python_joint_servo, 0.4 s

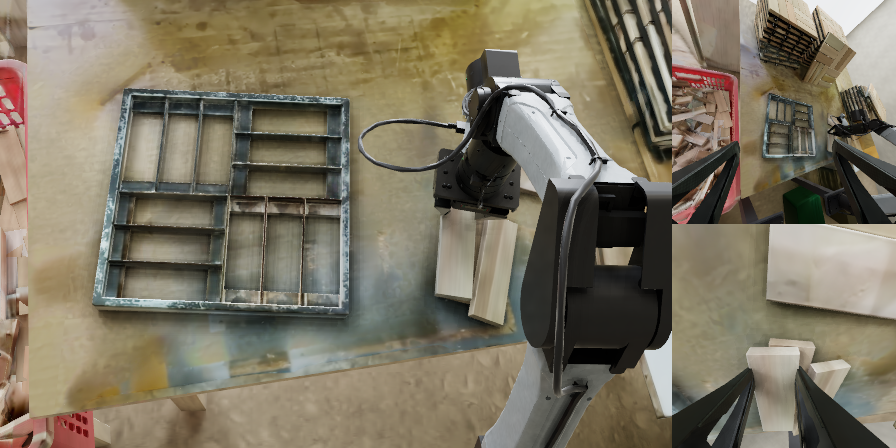R joints -2 115 80 -55 0 9, 364 -242 30, -2 0 -100, -18 -98 0, 43. L joints 41 78 97 -82 46 16, 279 309 353, 70 -35 -62, 1 -87 50, 98. Camera -2 4 852, 38 -9 -92, -3 -100 8
right.servo_j([-0.033, 2.016, 1.395, -0.963, 0.001, 0.154])
right.gripper.move(0.043)
left.servo_j([0.712, 1.363, 1.693, -1.436, 0.807, 0.281])
left.gripper.move(0.098)

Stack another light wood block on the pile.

right.servo_j([-0.038, 1.992, 1.447, -1.044, -0.006, 0.149])
right.gripper.move(0.000)
